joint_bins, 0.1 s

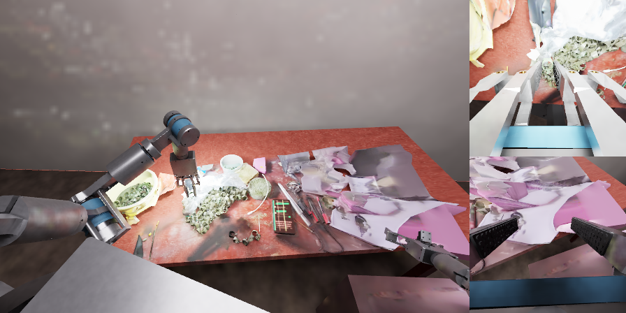R joints 111 -75 -87 -78 19 53 -9, 625 -403 104, 74 0 -68, 2 -100 1, 92. L joints -120 -78 121 -90 -24 108 -60, 504 374 138, 5 2 -100, 48 -88 1, 21. Torso joints 110. Base. Head 21 43. Camera 47 20 855, 69 25 -68, 35 -94 0

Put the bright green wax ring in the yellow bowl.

128 128 128 128 128 128 128 251 131 133 115 126 131 129 128 42 128 128 128 128 128 128
